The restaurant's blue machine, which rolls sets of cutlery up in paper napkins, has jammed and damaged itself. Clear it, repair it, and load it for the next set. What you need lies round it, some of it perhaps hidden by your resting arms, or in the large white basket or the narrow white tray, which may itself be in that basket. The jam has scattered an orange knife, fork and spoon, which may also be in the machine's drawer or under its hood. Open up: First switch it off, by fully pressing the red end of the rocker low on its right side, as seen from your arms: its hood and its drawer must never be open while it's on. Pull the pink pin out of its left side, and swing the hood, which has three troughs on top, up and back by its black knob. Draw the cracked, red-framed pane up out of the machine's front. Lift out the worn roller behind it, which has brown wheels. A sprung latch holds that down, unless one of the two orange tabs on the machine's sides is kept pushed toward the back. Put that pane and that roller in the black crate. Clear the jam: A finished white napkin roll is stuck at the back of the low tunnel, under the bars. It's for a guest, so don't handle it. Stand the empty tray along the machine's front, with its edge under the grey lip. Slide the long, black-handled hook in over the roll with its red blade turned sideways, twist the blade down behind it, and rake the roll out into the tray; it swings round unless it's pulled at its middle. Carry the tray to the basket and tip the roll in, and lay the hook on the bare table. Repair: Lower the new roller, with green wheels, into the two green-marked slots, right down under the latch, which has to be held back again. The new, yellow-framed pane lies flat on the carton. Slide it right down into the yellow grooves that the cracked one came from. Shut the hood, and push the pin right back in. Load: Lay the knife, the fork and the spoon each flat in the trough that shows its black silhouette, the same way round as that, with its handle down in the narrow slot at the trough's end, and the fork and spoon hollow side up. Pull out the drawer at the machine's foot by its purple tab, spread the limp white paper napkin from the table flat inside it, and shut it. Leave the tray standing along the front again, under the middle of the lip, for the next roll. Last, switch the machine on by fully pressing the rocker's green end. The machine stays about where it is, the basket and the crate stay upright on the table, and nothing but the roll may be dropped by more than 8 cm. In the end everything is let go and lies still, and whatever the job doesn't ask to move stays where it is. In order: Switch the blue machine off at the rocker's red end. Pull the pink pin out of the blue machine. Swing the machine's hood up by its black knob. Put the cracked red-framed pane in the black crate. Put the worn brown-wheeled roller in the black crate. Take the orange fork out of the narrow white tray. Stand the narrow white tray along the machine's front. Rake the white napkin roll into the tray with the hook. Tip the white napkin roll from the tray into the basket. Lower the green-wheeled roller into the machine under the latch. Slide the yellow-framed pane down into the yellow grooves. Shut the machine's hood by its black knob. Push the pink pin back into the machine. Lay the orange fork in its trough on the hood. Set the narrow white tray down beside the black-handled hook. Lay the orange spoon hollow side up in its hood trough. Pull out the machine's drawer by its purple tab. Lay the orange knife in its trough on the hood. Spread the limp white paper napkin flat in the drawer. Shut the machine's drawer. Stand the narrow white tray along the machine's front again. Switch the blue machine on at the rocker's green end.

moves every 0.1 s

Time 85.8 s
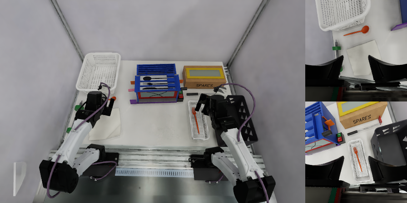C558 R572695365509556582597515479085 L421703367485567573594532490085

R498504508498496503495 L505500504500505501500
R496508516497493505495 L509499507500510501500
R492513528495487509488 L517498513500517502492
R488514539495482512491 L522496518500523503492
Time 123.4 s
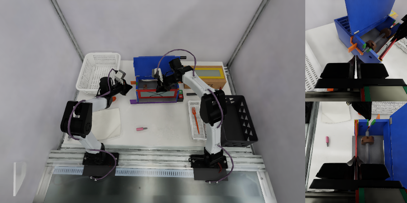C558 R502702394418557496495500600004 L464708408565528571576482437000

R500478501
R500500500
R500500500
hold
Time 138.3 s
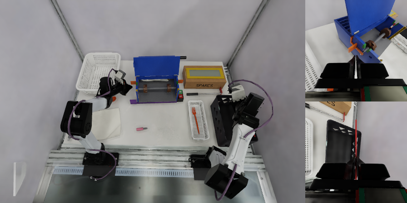C558 R617686358534559573582443508004 L464708408565528571576482437000

R502518502
R503517503
R503516504503500498497
R505518504503500498497
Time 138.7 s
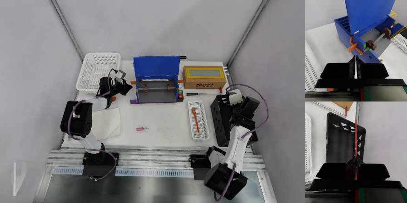C558 R617693357534560572582444508004 L464708408565528571576482437000

R507520504503500498497
R508523504503500498497
R509524504504500498497
R507524505504499497497
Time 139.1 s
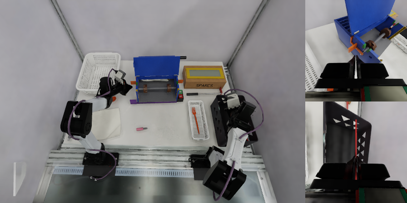C558 R618703356535561571583444507004 L464708408565528571576482437000

R506520507504498497497
R505513507504498497497
R505509508504498497497
R504508507503498497497
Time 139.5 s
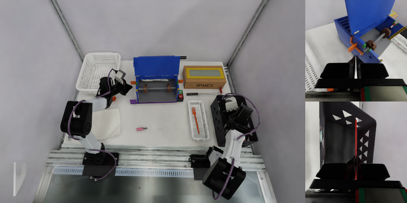C558 R619709356536560572582443505004 L464708408565528571576482437000

R503509506502497498497
R503508505502497498497
R503507505502497498497
R503507505502497498497
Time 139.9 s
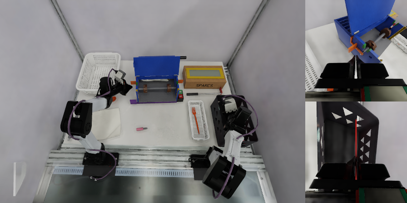C558 R619713356536559572582443505004 L464708408565528571576482437000

R502507505501497498497
R502507505501497498497
R502504505501497498497
R502502504501497498497
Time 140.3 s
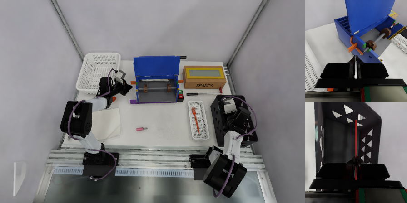C558 R620715356536559572582443505004 L464708408565528571576482437000

R501500504501497498497
R501500504500497498497
R501501503500497498497
R501501503500497498497
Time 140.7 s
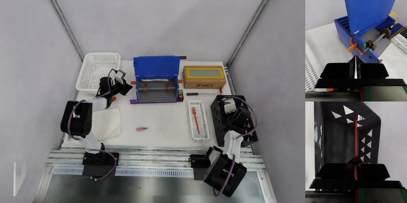C558 R620715357536558573582443505004 L464708408565528571576482437000

R500500503
hold
hold
hold
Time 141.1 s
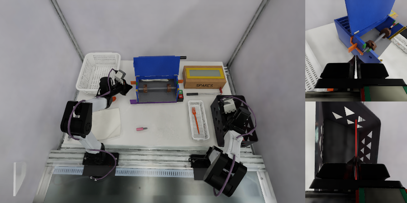C558 R620715357536557574581441506004 L464708408565528571576482437000

hold
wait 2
R500501499500501501519
R500501499500501501519
R500501499500501501516
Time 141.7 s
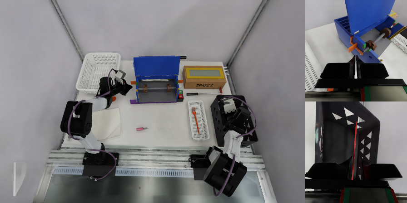C558 R620714358536557574581441506022 L464708408565528571576482437000

R500502498
R500502498
R500502498
R499502498
R499502499
R499502499
R499494498
R499486497
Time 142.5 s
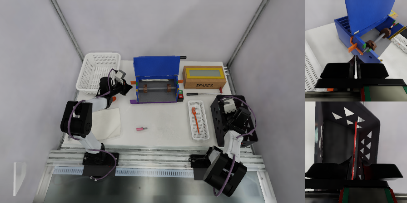C558 R620714358536557574581441506022 L464708408565528571576482437000

R498474496
R499460497
R500444499
R499440498
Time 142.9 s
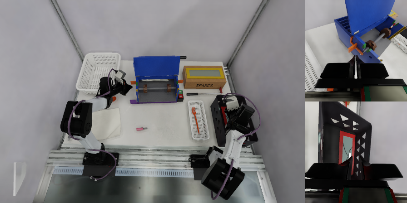C558 R620703357537556575580441505022 L464708408565528571576482437000

R489440501497497501500
R480441503493494502500
R466459504490490502500
R456477502487488502500
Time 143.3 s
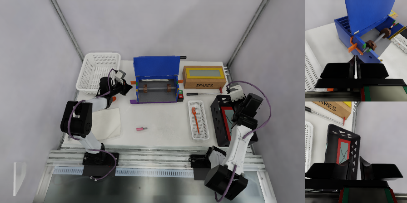C558 R615683361531555578579439511022 L464708408565528571576482437000

R452493496485488502500
R467501492487494502500
R470493493490495500500
R469490496491494500500
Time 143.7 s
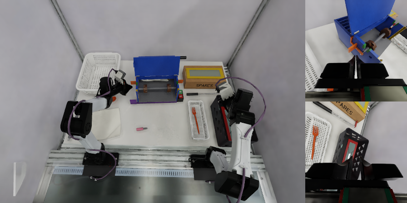C558 R603683361521564574578443527022 L464708408565528571576482437000

R461486500491491500500
R471487499494493500500
R472489498494494499505
R470489497494494499505
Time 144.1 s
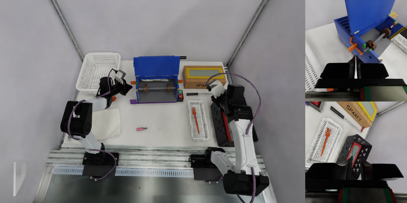C558 R591681363511569571573446541024 L464708408565528571576482437000

R461486501494490499500
R471487501496493500500
R473489500497494500500
R471489500498493500500
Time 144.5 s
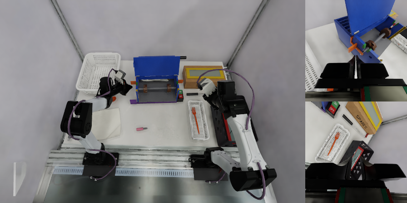C558 R581679365503572569569448551026 L464708408565528571576482437000

R461487504498490501500
R470487503499493501500
R471488505499493501500
R469490505500492501500
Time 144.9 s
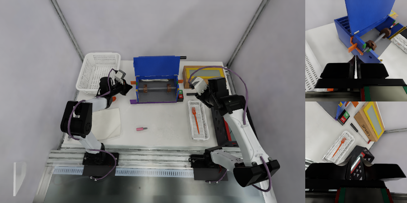C558 R569677367493573567562450560026 L464708408565528571576482437000

R460489508500488502500
R469490506501491501500
R469492510501490502505
R465493513502489503505
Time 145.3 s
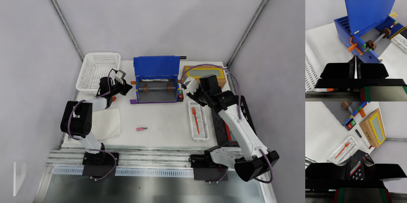C558 R559677369486575564556452568029 L464708408565528571576482437000

R456494519502485504500
R464492516503487504500
R464494518503486504500
R463495520503484504500
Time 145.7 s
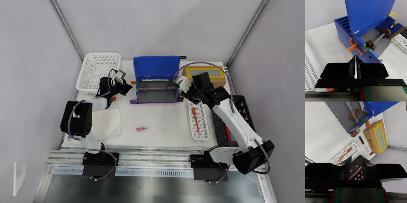C558 R550680373478576561550455574031 L464708408565528571576482437000

R455498525503481505500
R463497520503484504500
R464499520503483504500
R463498522504482504500
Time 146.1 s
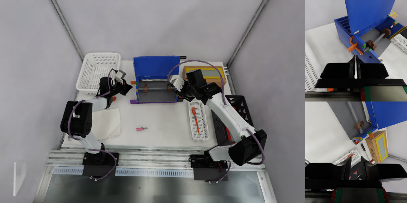C558 R542684378470577556542458580031 L464708408565528571576482437000

R458501527504480504500
R465499522503483503500
R464501521503482503500
R463501522503481504500
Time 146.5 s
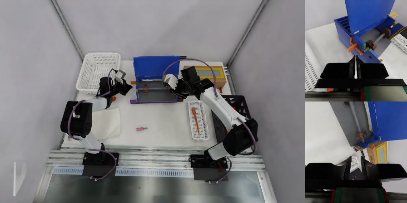C558 R534689384461578550532461586031 L464708408565528571576482437000

R459504527503479505500
R466503521503483504500
R467505521503483504500
R466503522503482504500
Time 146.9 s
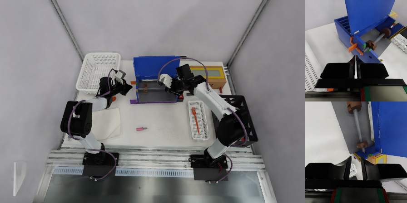C558 R525695391452577542520463591031 L464708408565528571576482437000

R463503527503481505500
R468503522503483504500
R472504516502485503505
R476499512502486503505
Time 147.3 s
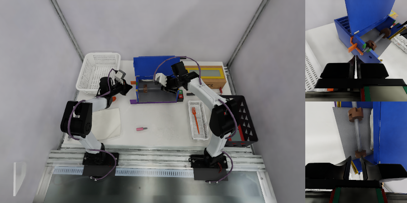C558 R518700398446577535509464593034 L464708408565528571576482437000

R476496513503487504500
R479497510502488503500
R482499507501489503500
R484497506501491502500
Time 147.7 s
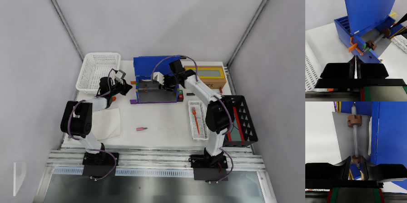C558 R514702402442576531503464593035 L464708408565528571576482437000

R486497504501492502500
R487497503500492502500
R487498502500492502500
R487498503500492502500
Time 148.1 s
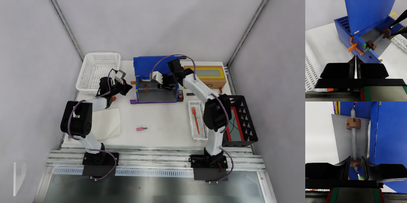C558 R511702404440575529500463593035 L464708408565528571576482437000

R490498500499494501500
R492496498499495501500
R494495496499495501500
R495494496500496501500
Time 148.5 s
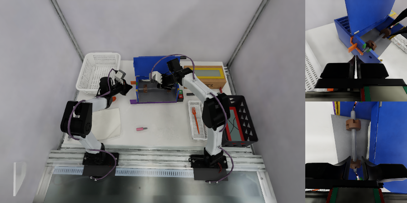C558 R510703405440575528498463593035 L464708408565528571576482437000

R495494496500496501500
R495494496500496501500
R495495496500496501500
R496496497
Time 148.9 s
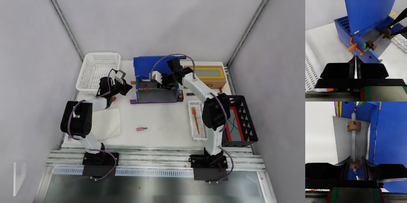C558 R510702405439574527496463593035 L464708408565528571576482437000

R497499497
R499500498
hold
hold
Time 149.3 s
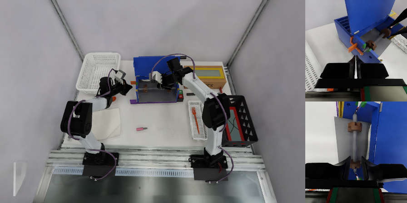C558 R510702404438574526495464593035 L464708408565528571576482437000

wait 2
R498507502 L501500505
R496513503 L502500511
R492523505 L503500516
R490530505 L503501519499499500500
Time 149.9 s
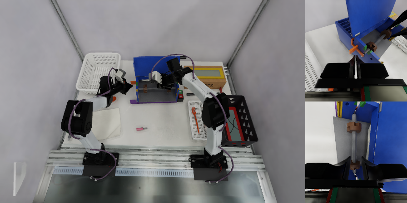C558 R509702405438574526495463593035 L464707409565527571576482437000

R491530503 L503503515
R490530501 L502504513
R490525502 L501504512
R492520502 L501505511
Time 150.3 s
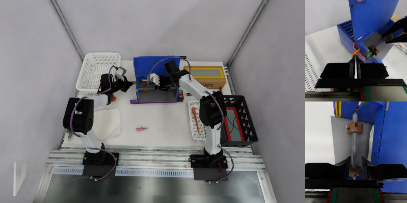C558 R506709406437574526494463593035 L464706413565526571576483437000

R493520501 L500506510
R494519500 L500506509
R495519500498502499500 L500505511
R496518499498503499500 L499504511
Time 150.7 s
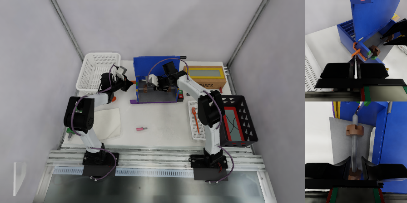C558 R504712407437573525493462592035 L465707415565527571576482437000

R498515499498503499500 L499504512
R499511499499503499500 L499503513
R500510499499503499500 L499503513
R500510498498503499500 L499502511
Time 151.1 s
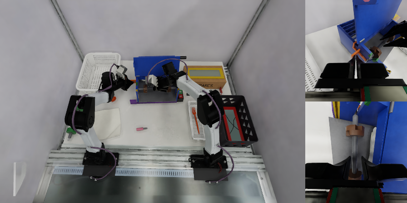C558 R503712408437573525493462592035 L465708416566528570575482437000

R500511498498503499500 L499502509
R500511498498503499500 L499502508
R501510498498503498500 L499502508
R502509498499502498500 L499502508
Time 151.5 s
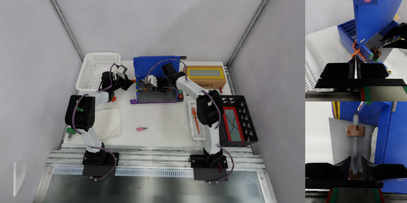C558 R503714407437574525494463593035 L465708417566528570575482437000

R502505499 L499502508
R502502500 L498501506
L498501504
R500498501 L498500502
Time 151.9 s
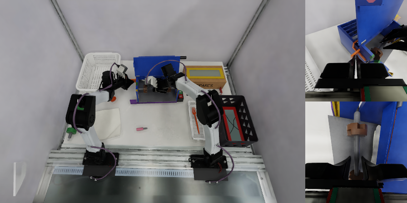C558 R503716407438575526495464593035 L465708418566528570575481437000

R500498501 L498500502
R500498500 L499500502
R500498500 L499500502
L498500502
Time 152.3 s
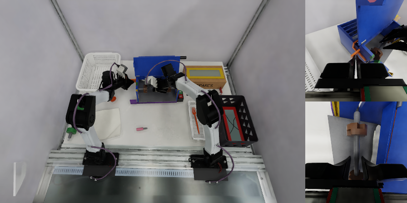C558 R503716407438575526495464593035 L465708418566528570575481437000

R500498500 L498499502
L498499502
L499500502
L499500502
L498500502
L499499502
L498499502
L498499502
L499499502
L499499502
R500499500500500500465 L498499502
R500498500500500500465 L498499502
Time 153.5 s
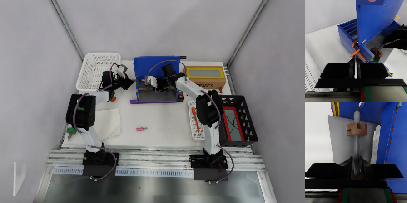C558 R503716407438575526495464593023 L465708418566529570575480437000

R500499500500500500478 L498499502
R500499499499500500484 L499499502
R500499499499500500484 L499499502
R500499499499500500484 L498499502
R500492499 L498499502
R500485499 L499499502
R500476499 L499499502
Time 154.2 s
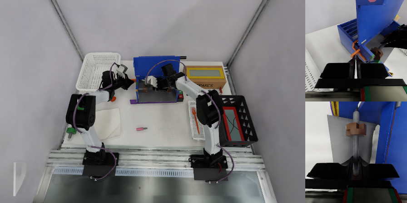C558 R503715407439575526495463593017 L465708418566529570575480437000

R499467499 L498499502
R499460499 L498499502
R499455499 L498499502
R499453499 L498499502
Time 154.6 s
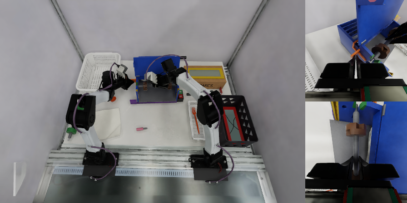C558 R503707407440576525495465593017 L465708418566529570575480437000

R499452499 L499499502
R498465499 L499499502
R498478500 L498499502
R499484487 L498499502
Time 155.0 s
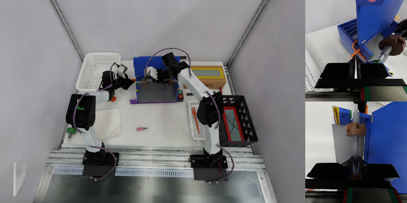C558 R504696407439575526495464593017 L465708418566529570575480437000

R500479475 L498499502
R499475476502500502490 L499499502
R508466473502505504490 L498499502
R518458477503511505490 L498499502
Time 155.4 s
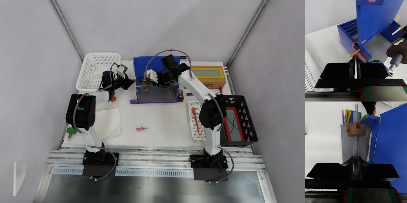C558 R505695398440577522494469595017 L465708418566529570575480437000

R523462482503514504490 L498499502
R529464487503518504490 L499499498
R535468491501521504490 L499499494
R533477495500520504490 L499499493
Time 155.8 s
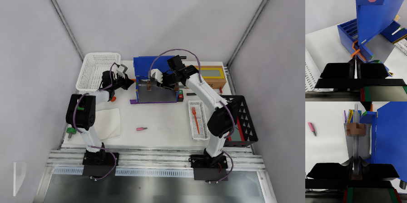C558 R511687392441576528504469595017 L465708418566529570575480437000

R539477497500523504490 L499500487
R542478496500524504490 L499500481
R535481496500521503490 L499499480
R538479495501522504490 L500494476
